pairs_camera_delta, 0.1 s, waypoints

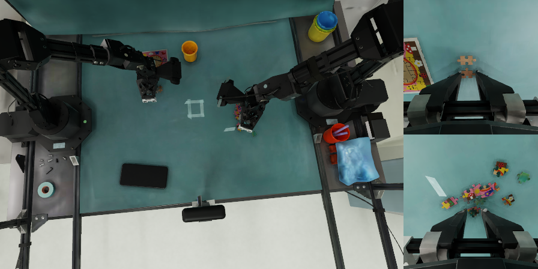R 165 -67 874, -1 22 98, 33 -92 21, 23. L -183 -171 909, 1 22 98, 7 97 -22, 23. Camera 861, -1 -21 -98

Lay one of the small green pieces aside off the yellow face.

R: position x=+5 y=+2 z=+6 rotation rx=+0.2 ry=+1.0 rz=+0.5 grip=-1 | L: position x=+10 y=-1 z=-3 rotation rx=-0.2 ry=-0.4 rz=+0.0 grip=-3
